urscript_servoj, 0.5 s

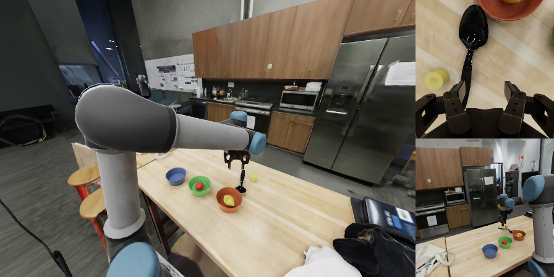R joints -202 -79 103 -114 -90 135, 551 -77 99, 0 0 -100, -39 92 0, 57. Camera -36 -260 576, 77 46 -44, 50 -87 -5
servoj([-3.5241, -1.3772, 1.7915, -1.9819, -1.5717, 2.3572])
rq_move(84)

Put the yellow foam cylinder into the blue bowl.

servoj([-3.5584, -1.3300, 1.7424, -1.9796, -1.5714, 2.4911])
